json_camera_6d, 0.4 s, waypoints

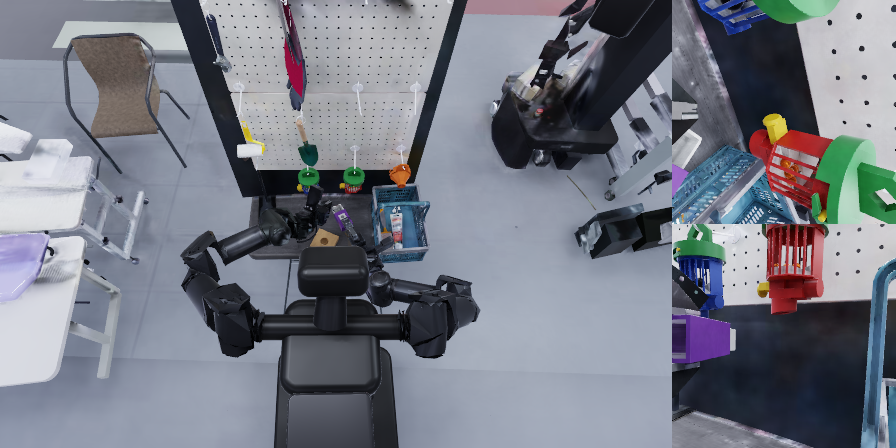R 37 -1 1422, -42 -78 46, 5 49 87, 30. L -30 -73 1415, 43 -37 83, 88 39 -28, 0. Camera 1480, 0 -46 -89
{"right": {"position": [0.037, -0.001, 1.422], "rotation": [0.906, -0.389, 0.167, 0.048, 0.488, 0.872], "gripper": 0.030}, "left": {"position": [-0.030, -0.073, 1.415], "rotation": [0.225, -0.842, -0.490, 0.876, 0.395, -0.276], "gripper": 0.000}}

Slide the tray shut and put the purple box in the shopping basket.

{"right": {"position": [0.035, 0.006, 1.408], "rotation": [0.814, -0.527, 0.244, 0.084, 0.522, 0.849], "gripper": 0.000}, "left": {"position": [-0.053, -0.061, 1.430], "rotation": [0.305, -0.844, -0.442, 0.811, 0.473, -0.344], "gripper": 0.000}}
